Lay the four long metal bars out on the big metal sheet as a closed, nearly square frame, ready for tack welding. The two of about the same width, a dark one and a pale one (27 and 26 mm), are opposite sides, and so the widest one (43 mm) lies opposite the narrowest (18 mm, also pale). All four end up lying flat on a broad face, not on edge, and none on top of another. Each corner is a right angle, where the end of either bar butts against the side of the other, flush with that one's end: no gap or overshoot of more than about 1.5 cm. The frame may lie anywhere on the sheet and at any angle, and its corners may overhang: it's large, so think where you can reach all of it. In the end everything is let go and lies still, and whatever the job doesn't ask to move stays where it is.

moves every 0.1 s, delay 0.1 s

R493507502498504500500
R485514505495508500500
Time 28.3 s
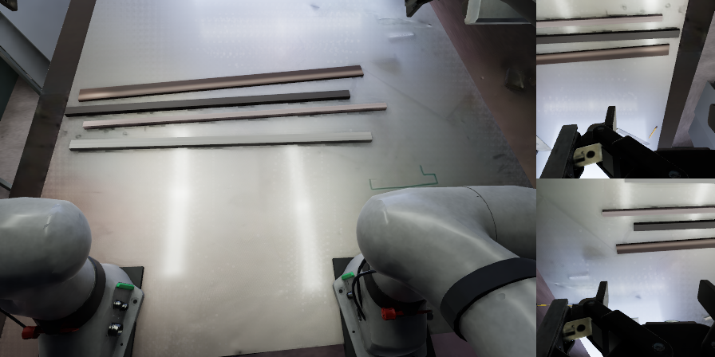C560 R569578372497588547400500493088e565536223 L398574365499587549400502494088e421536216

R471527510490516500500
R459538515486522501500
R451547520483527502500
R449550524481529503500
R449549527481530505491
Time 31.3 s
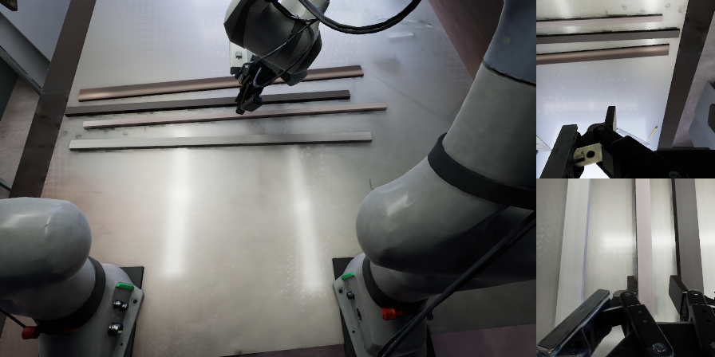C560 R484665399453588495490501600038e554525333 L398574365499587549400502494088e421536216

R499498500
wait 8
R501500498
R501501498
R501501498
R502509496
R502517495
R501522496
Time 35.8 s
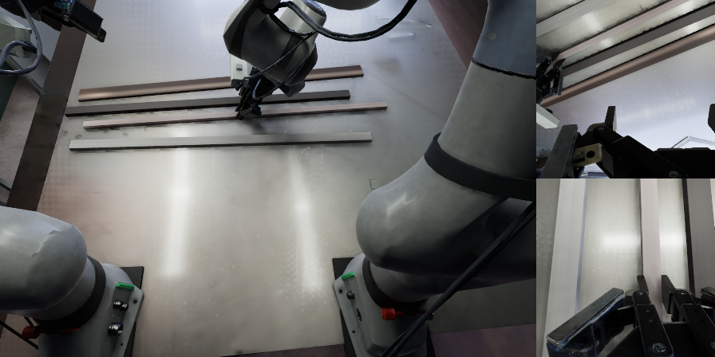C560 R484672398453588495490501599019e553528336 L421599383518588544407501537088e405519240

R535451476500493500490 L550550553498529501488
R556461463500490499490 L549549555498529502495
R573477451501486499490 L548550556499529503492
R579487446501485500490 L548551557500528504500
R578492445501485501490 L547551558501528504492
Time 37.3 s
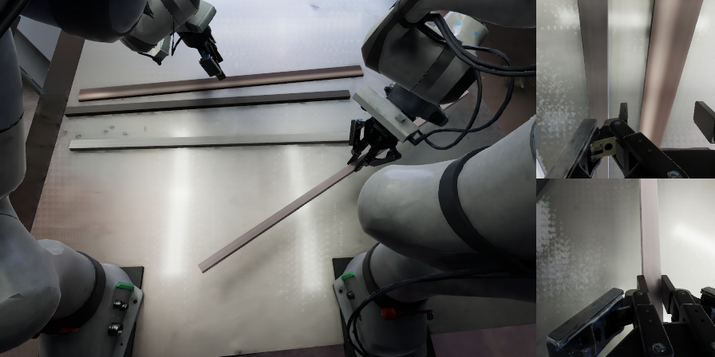C560 R557660348463588471441502581019e561509296 L473661429538592506483500598067e449533327

R530508483501492501490 L505507508501503497500
R515507494501495500490 L505495506501502497500
R508505501501496500490 L505490505501501496500
R506504505501497499490 L504491504501501496500
R506503506501497499490 L503493502501501497500
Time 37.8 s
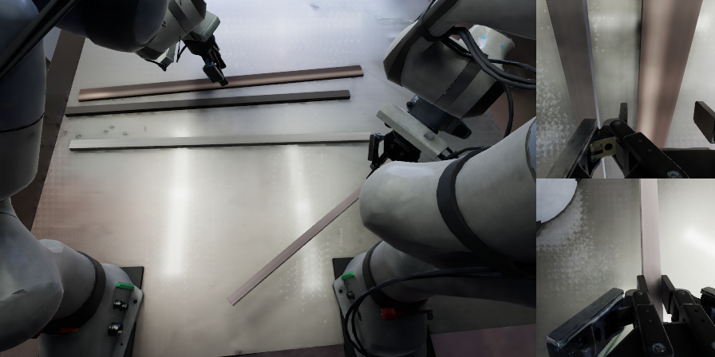C560 R565661340464588469436501577019e562509294 L474667431537593506485500599067e451538331

R506503506501497499490 L503494501500501497500
R506503506 L503495500
R505503506 L502495499
R503503505 L501497499
R502502504 L501498498
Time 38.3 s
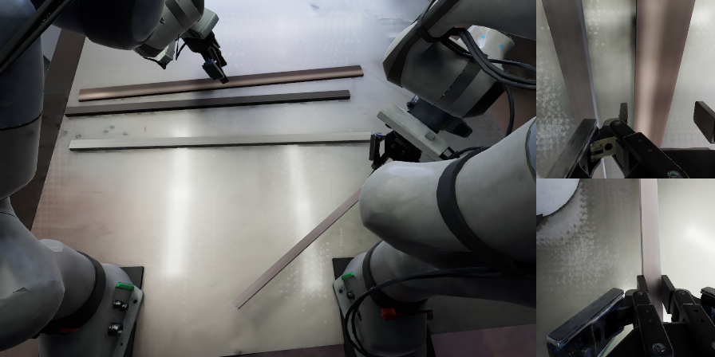C560 R566662341465589469434501575019e562509294 L474666432540592505486500599067e450538332

R501502503
R501501502 L500501498
L499501498
L498501498
L498501498
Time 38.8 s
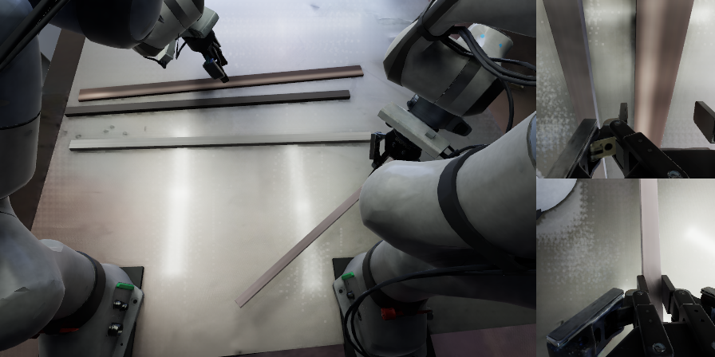C560 R567662342465588468434501575019e563509296 L475665432540591505486500599067e450538331

L498501498
L499501499
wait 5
R500507499 L500507500
R501515500 L501515500
R501522500 L501520500
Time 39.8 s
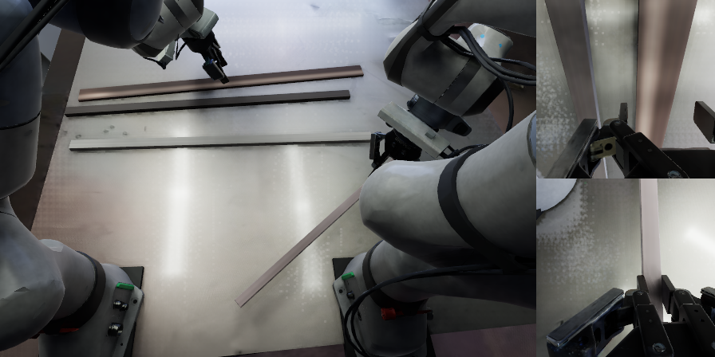C560 R567663342465588468434501575019e564509297 L475666432540591505486501599067e450538332

R500528499 L500524502
R499528498 L499523505
R498525498 L498521507
R498519499 L498516508
R498514501 L499512509
